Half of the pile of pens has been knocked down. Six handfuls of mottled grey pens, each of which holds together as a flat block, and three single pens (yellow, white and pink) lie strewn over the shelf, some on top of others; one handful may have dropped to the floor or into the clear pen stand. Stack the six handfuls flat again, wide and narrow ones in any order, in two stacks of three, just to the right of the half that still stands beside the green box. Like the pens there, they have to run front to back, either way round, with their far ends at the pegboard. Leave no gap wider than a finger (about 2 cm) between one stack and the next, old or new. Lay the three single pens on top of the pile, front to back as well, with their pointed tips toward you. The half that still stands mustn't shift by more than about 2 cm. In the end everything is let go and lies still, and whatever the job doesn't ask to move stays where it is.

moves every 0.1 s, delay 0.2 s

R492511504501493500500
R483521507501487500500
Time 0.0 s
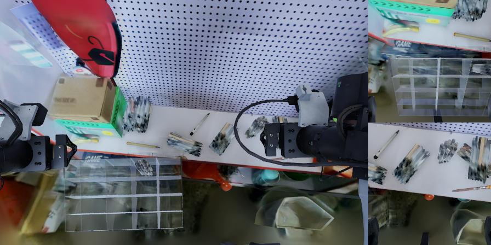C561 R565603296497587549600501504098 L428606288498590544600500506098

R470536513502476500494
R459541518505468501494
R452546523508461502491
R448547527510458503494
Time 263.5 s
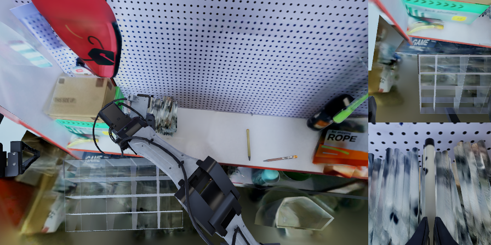C561 R471652341510566575599498489008 L407606285498589545600499505098

hold
hold
R501503499
R501504499
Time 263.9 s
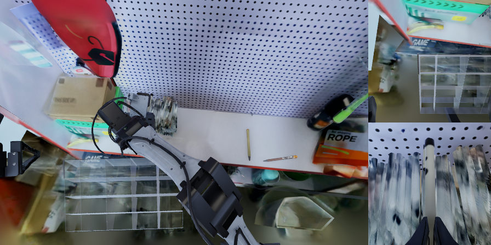C561 R471650341509565575599499489008 L407606285498589545600499505098

R501504499
R501504500
R501504500
R501503500
R501503499
R501508500
R502513501
R502519501
R501522502
R499521502
R499519503
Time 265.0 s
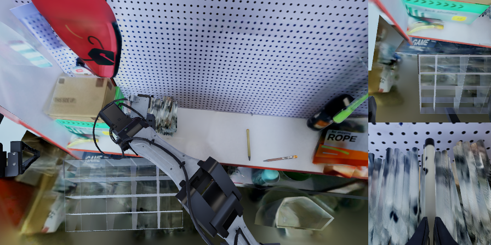C561 R471652340509566575599499489008 L407606285498589545600499505098

R499519503
R499519503
R499517503500500499514
R499515503500500499511
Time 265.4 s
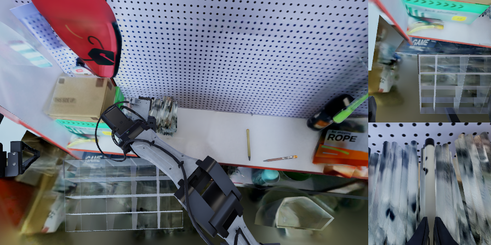C561 R471655340508566575599500489008 L407606285498589545600499505098

R500515502499500498508
R501516501
R501516501
R501516501
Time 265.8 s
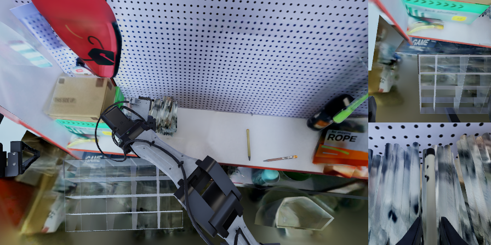C561 R471655340508565576599501489018 L407606285498589545600499505098

R501516501
R501515501
R501510501
R501503501
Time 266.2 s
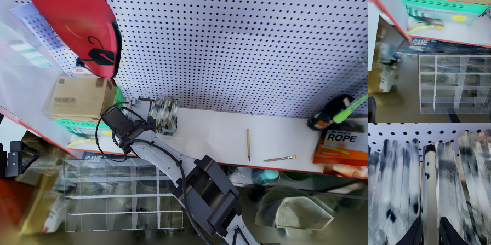C561 R470657340508565575599500489018 L407606285498589545600499505098

R501501500
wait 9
R501494500
R501487500
R502477497
R503467494499500500500
R509455488498500501500
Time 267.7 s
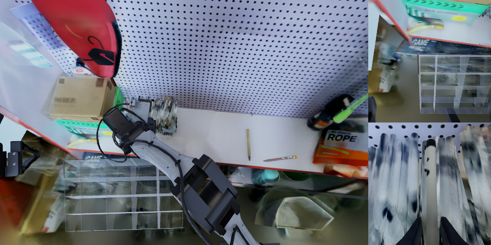C561 R471659340509566575599499489018 L407606285498589545600499505098

R515443483498500503500
R532444481499500505504
R546449481500500506500
R563465481499500506505
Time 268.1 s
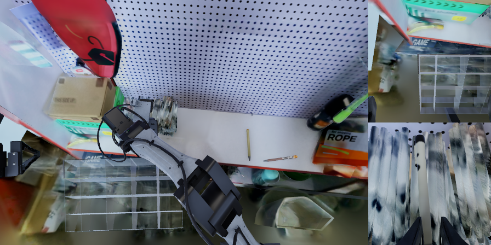C561 R474655337512569571599494490018 L407606285498589545600499505098

R566475485499499506500
R565481485499498506500
R562479486501497507500
R559477486502496508500
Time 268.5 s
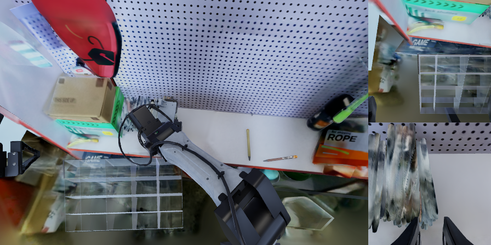C561 R498651331515573567599493486023 L407606285498589545600499505098

R559477486502495508500
R557481487502494507505
R555486487502494506505
R550494486502493505500
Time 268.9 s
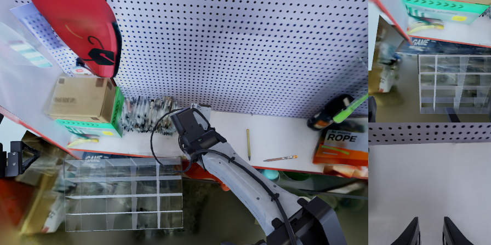C561 R523650325515576563598494484024 L407606285498589545600499505098

R546499487502493505500
R540504488502492505500
R536506490503492505500
R533507492504492505500
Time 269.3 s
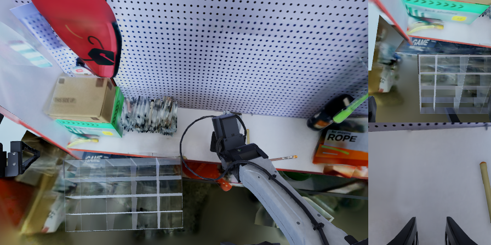C561 R546654318515579559598495482028 L407606285498589545600499505098

R533507493505492504500
R529504496506492504500
R526502498507492503500
R518497502507492503500
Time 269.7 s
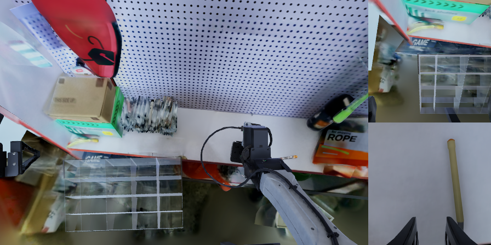C561 R562664311513583554598496482028 L407606285498589545600499505098

R513494505508492502500
R503489508508492502500
R496488509507493502500
R492487509506494502500
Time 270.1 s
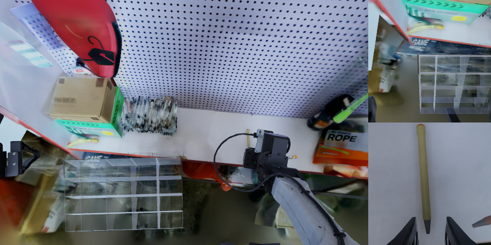C561 R572668308512583554599497483028 L407606285498589545600499505098

R492487509506495502500
R493487508506496502500
R494487508505497502500
R495488507505498501500
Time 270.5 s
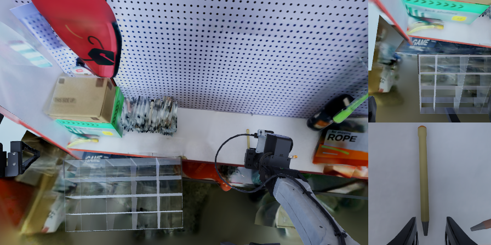C561 R572668309510582556599498486028 L407606285498589545600499505098

R496489506504499501500
R498490505504499500500
R500493504
R500496503
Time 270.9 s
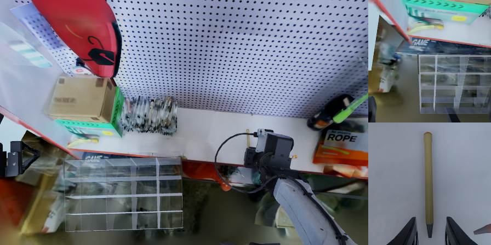C561 R571666310507581558599499488028 L407606285498589545600499505098

R500498502
R501498501
R501499501
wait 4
R501504504
R501509507
R502516510
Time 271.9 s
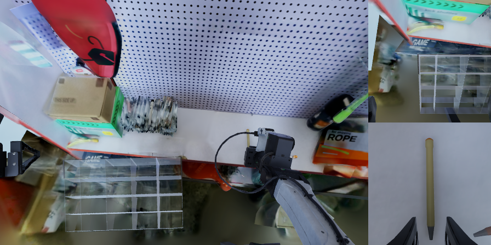C561 R571665311507580560599500488028 L407606285498589545600499505098

R502523511
R501524510
R501522510
R501519507
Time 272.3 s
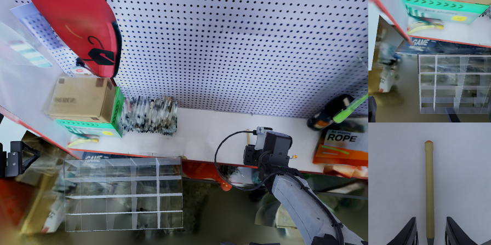C561 R571669313507580560599500488028 L407606285498589545600499505098

R500518505
R500517502
R499518500
R499517497
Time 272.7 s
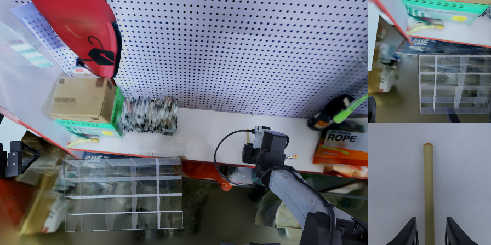C561 R572672317507579561599500488028 L407606285498589545600499505098

R499515495497500501500
R498514493496500501500
R498514492496500501500
R498514492496500501500
